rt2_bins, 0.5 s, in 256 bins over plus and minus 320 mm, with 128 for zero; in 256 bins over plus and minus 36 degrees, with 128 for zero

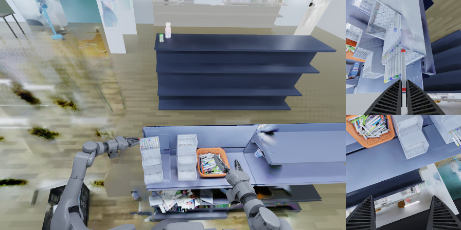R 347 -260 547, 93 3 -36, 10 94 32, 119. L 602 253 389, 55 -66 -51, 76 65 -1, 9. Camera -58 57 1309, 70 -5 -71, -5 -100 2

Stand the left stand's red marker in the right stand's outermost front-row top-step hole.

0 128 128 128 128 128 128 3 117 122 142 128 128 128 246
